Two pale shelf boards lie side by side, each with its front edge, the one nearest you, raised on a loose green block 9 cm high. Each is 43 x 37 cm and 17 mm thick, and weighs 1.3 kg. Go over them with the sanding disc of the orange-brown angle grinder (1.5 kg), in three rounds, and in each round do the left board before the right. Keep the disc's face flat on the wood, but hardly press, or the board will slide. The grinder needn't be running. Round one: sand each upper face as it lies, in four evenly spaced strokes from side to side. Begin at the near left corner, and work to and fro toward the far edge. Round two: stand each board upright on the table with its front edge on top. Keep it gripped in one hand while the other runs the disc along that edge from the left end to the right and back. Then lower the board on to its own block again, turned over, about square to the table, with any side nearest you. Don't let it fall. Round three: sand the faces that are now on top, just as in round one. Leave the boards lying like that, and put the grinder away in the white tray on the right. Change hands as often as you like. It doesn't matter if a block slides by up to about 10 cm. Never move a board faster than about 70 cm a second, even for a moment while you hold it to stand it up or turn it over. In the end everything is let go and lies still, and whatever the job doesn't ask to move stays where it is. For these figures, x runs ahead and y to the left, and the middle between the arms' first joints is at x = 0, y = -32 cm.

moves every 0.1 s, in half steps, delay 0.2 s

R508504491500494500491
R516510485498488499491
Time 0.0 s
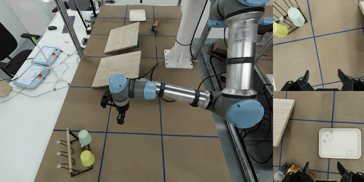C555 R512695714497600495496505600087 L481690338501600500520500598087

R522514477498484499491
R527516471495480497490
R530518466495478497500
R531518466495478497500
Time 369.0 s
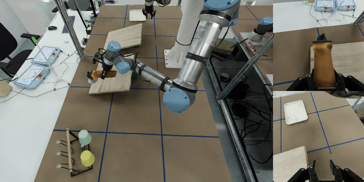C555 R532690614510594533595500470048 L436702428461592509518499598055

L526480525502510499490
L527482527502510499490
L529482527502512499490
L530484531502512501490
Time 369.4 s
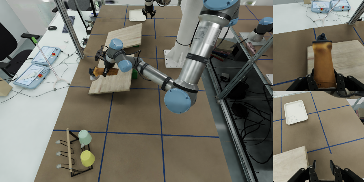C555 R532690614510594533595500470048 L439700432461591511523498597055

L533482532502514501490
L533482532502514501490
L533482534502514501490
R500498500 L535482533502514501490
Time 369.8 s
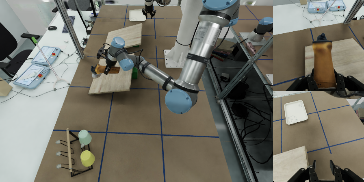C555 R532690614510594533595500470048 L443698436461591514528497596055

L533482534502514501490
L535484533502514501490
L536486535502516501490
L536488535502516501490
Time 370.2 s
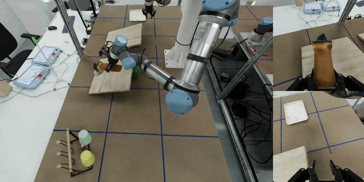C555 R532690614510594533595500470048 L446696439461591517533496594055

L536488537502516501490
L536490537504516501490
L536490537505516503490
L536490537505516503490
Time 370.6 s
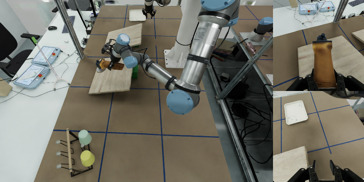C555 R532690614510594533595500470048 L451694444462590520539496592055

L536490535503516503490
R500498500 L536492535502516501490
L536492535502516501490
L536494535502516501490
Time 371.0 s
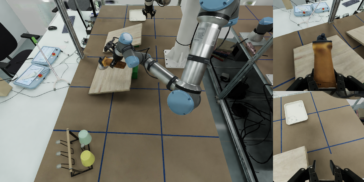C555 R532690614510594533595500470048 L455693448462589524545495589055

L536496537504518501490
L536496537504518501490
L536498537505518503490
L536498537503518503490
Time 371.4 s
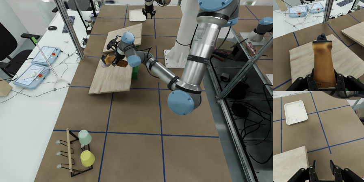C555 R532689614510594533595500470048 L459692452464589528551494586055

L536498535503516503490
R500498500 L536498535503516503490
L536498535502516501490
L536498535502518501490
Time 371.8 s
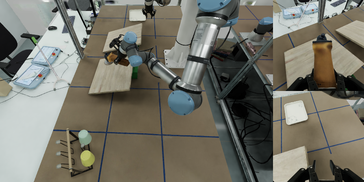C555 R532689614510594533595500470048 L463692456465588532557493582055

L536498537502518501490
L536500537504518501490
L539500539505518503490
L538500537505518503490
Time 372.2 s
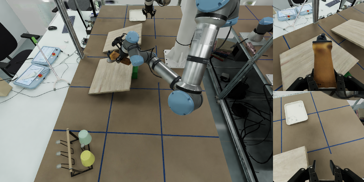C555 R532689614510594533595500470048 L467692460466587535562493578055

L536500535505518503490
R500498500 L536500535502518501490
L536500535502518501490
L536500535502518501490
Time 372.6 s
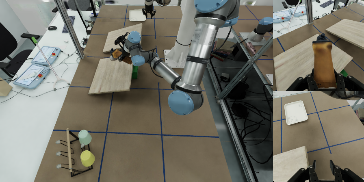C555 R532689614510594533595500470048 L472692464468586539568492573055

L536498537502518501490
L536498537505518503490
L538498537505518503490
L538500537505518503490
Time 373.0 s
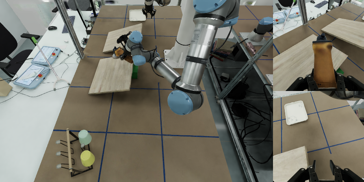C555 R532689614510594533595500470048 L476692469470586542573492568055

L536500535504516501490
R500498500 L536500535502516501490
L536500535502516501490
L536498537502518501490
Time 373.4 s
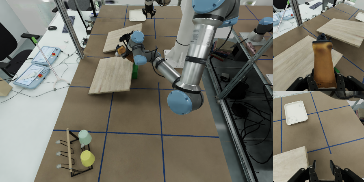C555 R532689614510594533595500470048 L480692473472585545577492563055

L537498539505518503490
L537498539505518503490
L537498539505518503490
L539498539505518503490
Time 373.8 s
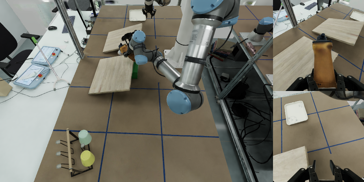C555 R532689614510594533595500470048 L484693477475584548582492557055

L536498537502518501490
L536496537502518501490
R500498500 L536496537502518501490
L537496539505518503490
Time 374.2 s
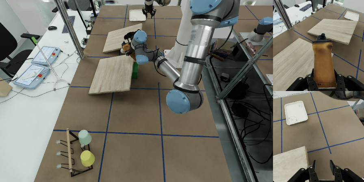C555 R532689614510594533595500470048 L488693481478583551586492551055

L537498539505518503490
L537498539505518503490
L537498539505518503490
L539498539505518503490
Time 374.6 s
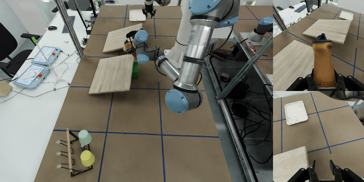C555 R532688614510594533595500470048 L492693485480582553589492545055

L536498537504516501490
L536498537504518501490
L536498537502518501490
L537496539502518501490
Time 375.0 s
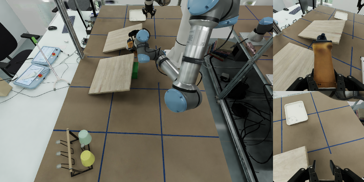C555 R532688614510594533595500470048 L496693489483581556592492539055

L539498539503518503490
L539498539505518503490
R500502500 L539498539505518503490
L539498539505518503490
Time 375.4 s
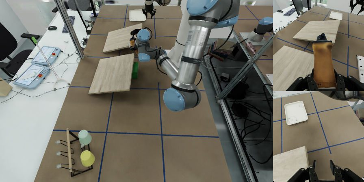C555 R532688614510594533595500470048 L501693493487581558594493532055

L536498537504518501490
L536500535502518501490
L536502535502518501490
L536504537502518501490
